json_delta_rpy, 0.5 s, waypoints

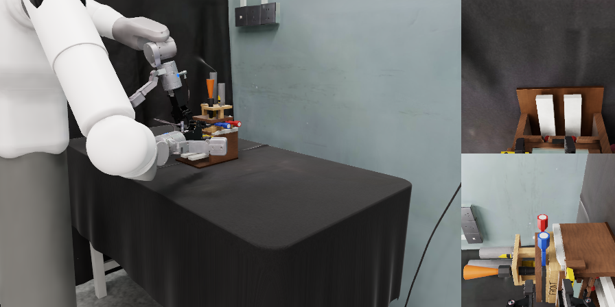R 423 -87 132, 93 36 0, 0 -1 -100, 29. L 435 35 120, 23 -13 -96, 2 99 -13, 41. Camera -209 -975 360, 61 75 -26, 77 -63 -1

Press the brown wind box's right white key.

{"done": true}
